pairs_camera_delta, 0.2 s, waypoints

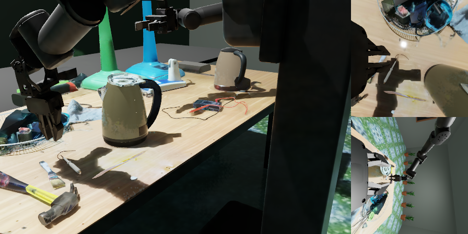R -116 -329 1187, -43 38 -82, -90 -15 41, 49. L -344 48 914, 7 89 44, 92 12 -37, 21. Camera 436, 0 -94 -33

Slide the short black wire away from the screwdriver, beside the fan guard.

R: position x=+0 y=+0 z=+0 rotation rx=+0.1 ry=+0.0 rz=-0.1 grip=+1 | L: position x=+4 y=+2 z=+26 rotation rx=+0.5 ry=+12.2 rz=+4.3 grip=-1
